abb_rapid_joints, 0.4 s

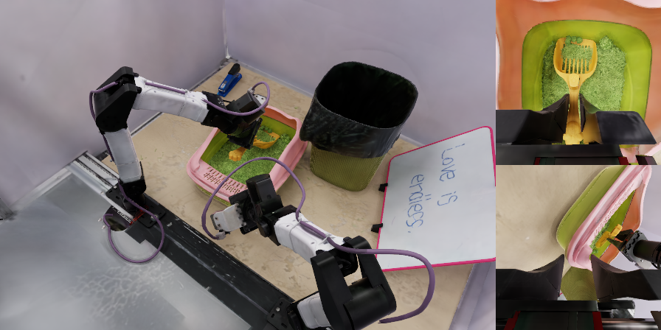R joints 63 72 34 -6 -2 -93, 187 -11 94, 30 65 -70, 29 64 71, 52. L joints -35 91 62 -26 -27 -34, 344 139 95, 66 9 -75, 13 -99 0, 22. Camera -272 -337 938, 50 39 -78, 61 -79 0
T_ROB_R: MoveAbsJ [63.0,72.5,34.3,-5.7,-1.9,-92.8], vmax, fine, tool0;
T_ROB_R: g_MoveTo 52.3;
T_ROB_L: MoveAbsJ [-34.9,91.4,61.6,-25.8,-27.3,-33.8], vmax, fine, tool0;
T_ROB_L: g_MoveTo 21.9;

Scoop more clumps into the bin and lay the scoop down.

T_ROB_R: g_MoveTo 45.7;
T_ROB_L: MoveAbsJ [-42.4,82.7,49.9,-15.1,-39.8,-33.3], vmax, fine, tool0;
T_ROB_L: g_MoveTo 0.1;
